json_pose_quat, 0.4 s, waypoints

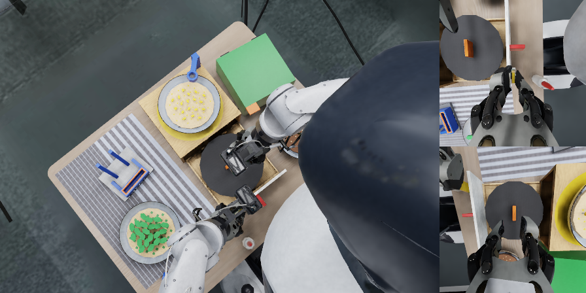R 275 -20 131, 5 53 -84, 100 -8 1, 35. L 162 77 117, -2 -58 -81, -100 6 -2, 6. Camera 176 135 1134, 15 -13 -98, -65 -76 0
{"right": {"position": [0.275, -0.020, 0.131], "rotation": [0.187, -0.704, -0.653, -0.208], "gripper": 0.035}, "left": {"position": [0.162, 0.077, 0.117], "rotation": [0.217, 0.652, -0.694, 0.216], "gripper": 0.006}}

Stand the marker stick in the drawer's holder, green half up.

{"right": {"position": [0.279, -0.021, 0.134], "rotation": [0.184, -0.706, -0.650, -0.212]}, "left": {"gripper": 0.000}}
